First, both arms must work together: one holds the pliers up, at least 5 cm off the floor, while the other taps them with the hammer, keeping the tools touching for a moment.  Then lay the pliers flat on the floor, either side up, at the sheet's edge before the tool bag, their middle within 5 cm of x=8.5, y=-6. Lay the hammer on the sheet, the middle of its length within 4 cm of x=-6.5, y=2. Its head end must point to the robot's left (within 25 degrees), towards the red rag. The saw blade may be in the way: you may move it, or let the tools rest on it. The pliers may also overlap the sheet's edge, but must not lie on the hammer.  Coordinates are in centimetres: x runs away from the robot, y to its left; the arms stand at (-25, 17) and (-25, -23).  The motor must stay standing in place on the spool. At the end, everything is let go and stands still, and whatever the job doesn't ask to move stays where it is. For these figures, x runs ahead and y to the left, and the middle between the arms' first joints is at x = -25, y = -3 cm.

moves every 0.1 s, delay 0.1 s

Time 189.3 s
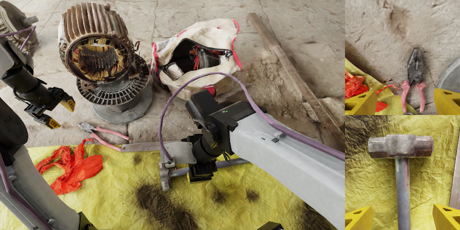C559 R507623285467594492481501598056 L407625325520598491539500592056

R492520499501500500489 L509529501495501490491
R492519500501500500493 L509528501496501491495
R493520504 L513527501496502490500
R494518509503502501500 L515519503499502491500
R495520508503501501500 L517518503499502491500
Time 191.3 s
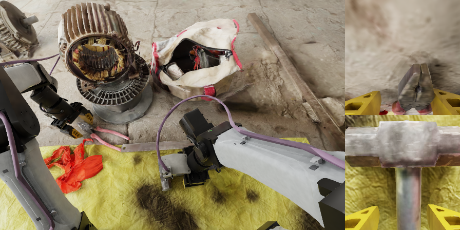C559 R504639284468594491479502598045 L417643323538591482540502592048

R499501503 L504502502
R500501502 L502502502
L501502501
L500502501
L500502501
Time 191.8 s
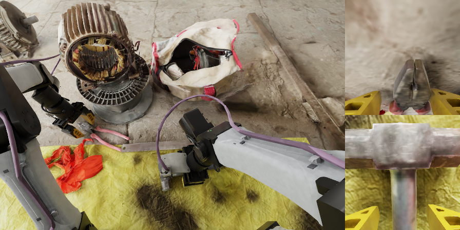C559 R504639284467594492480501598045 L418643323538591482541501591048

L500502501
L500502501
L500502501
L500502501
L500502501
L500502501
L500502501
R500500500500500500460 L500502501500500500460
R500500500500500500460 L500502501500500500460
R500500500500500500476 L499501499499500500471
R500500499499500500483 L498501497498500500476
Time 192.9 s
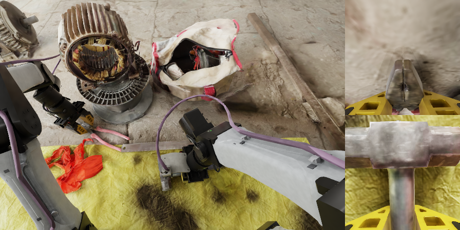C559 R504640285467594493480500598018 L419643324538591484541499591024

R500500499499500500483 L498501497498500500476
R500500499499500500483 L498501497499500500476
R500493499 L493491499501500506490
R500486500 L488481500503500511490
R501475499500502500490 L481473501506499516490
R502465498500504500490 L475465503508500521490
R505458495501508501490 L473457493508498516490
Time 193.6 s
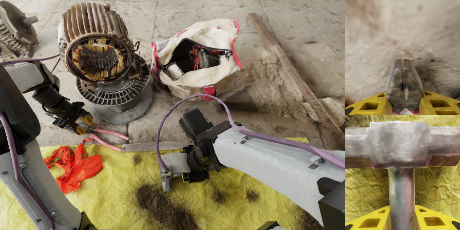C559 R506639283470595491481503598018 L418642323534593484539502592024

R504453495503511504490 L472452482506496510490
R504457497505512506490 L484453470504492502490
R505464496505512506490 L496454461502489496490
R507472494503511506490 L508456456500488492490
R509479491502511505490 L525459461500488490490
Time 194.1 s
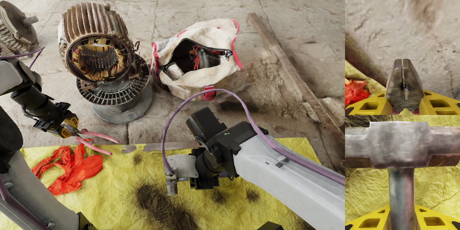C559 R510628278471596495492503600018 L411633315524596488532503595024

R511483490502511505490 L537463468501487489490
R510484490503511505490 L545466472501486488490
R507484495504509505490 L549469480502487488490
R503485499505508505490 L553472487502489489490
R501487501505506506490 L557475493503490490490
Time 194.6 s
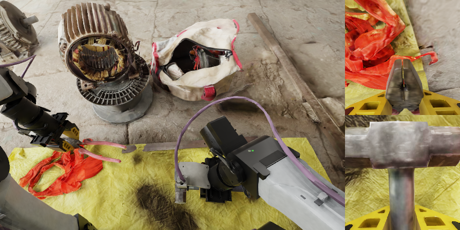C559 R517626272472596496504505600018 L421627302532594489519505598024

R498488504505505506490 L543477497504492491490
R496488507505503506490 L540479502505493493490
R493487509505502506490 L541480505505494495490
R492487511506501506490 L548481504505495495490
R492487511506501506490 L541480504505496494490
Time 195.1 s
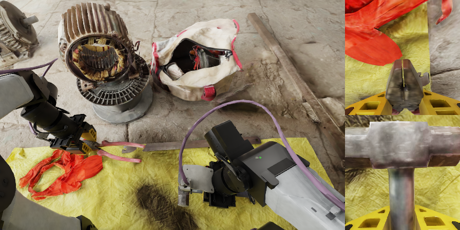C559 R518626270472596497507505600018 L437626301535593489516506599024

R492487511506501506490 L541481506505494494490
R492487510506501506490 L542482508505494494490
R492489509505501506490 L548483509505495495490
R492491508504500505490 L540481507505496494490
R493492507502500504490 L538481508505495493490
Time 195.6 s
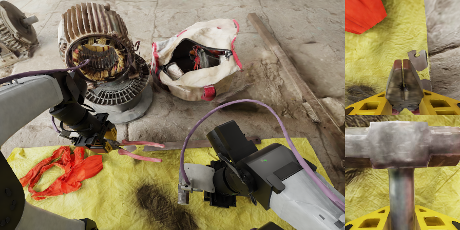C559 R518625271470596500509502600018 L452626302534593488517506598024

R494494505501500503490 L536481508505494493490
R496497503 L536482509505495493490
R498500501 L536481508505496493490
L531481507505496492490
L523481507505496492490
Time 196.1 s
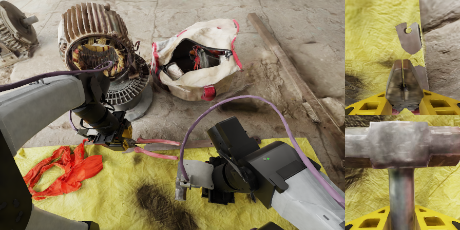C559 R516623273467594502509501600018 L463626303533594489515506599024

L521481506505497492490
L520481506505497492490
L520481506505498492490
L520480506505498492490
L520480506505498492490
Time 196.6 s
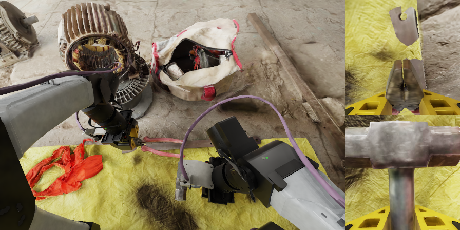C559 R516623272467595502509501600018 L467626304533594490513506599024

L520480506505499492490
L518480507505499492490
L515480507505499491490
L513480507505499491490
L512480507505499491490
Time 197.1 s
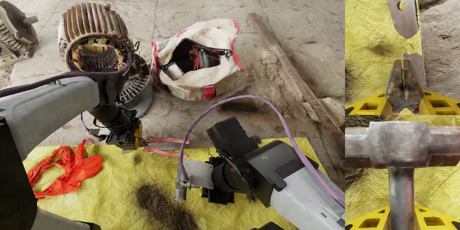C559 R516623272467595502509501600018 L470626304533594490512506599024

L512480507505499491490
L512480507505499491490
L512480507505500491490
L511481507505500492490
L509483506505500494490
L506488503503500496490
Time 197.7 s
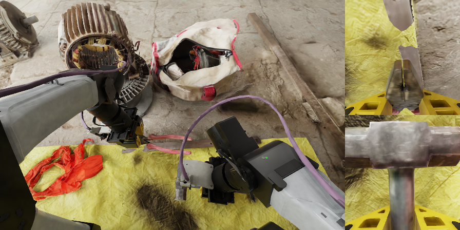C559 R516623272467595502509501600018 L472623306537593493512503599024

L503495500
hold
L499501498
L499502499
hold
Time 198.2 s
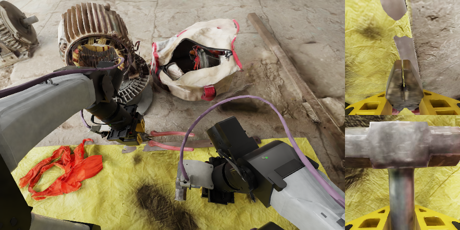C559 R516623272467595502509501600018 L473621306540592495512500599024

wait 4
R501499510
R502499518
R501498519
R499496519503498501490
R498495517503497502490
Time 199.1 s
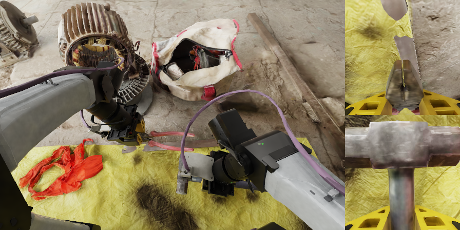C559 R517624277469595501512503599018 L473621306540592495512501599024

R499496515502497501490
R499497513501497501490
R498496511501497502490
R499497506501497502490
R498497506501497502490
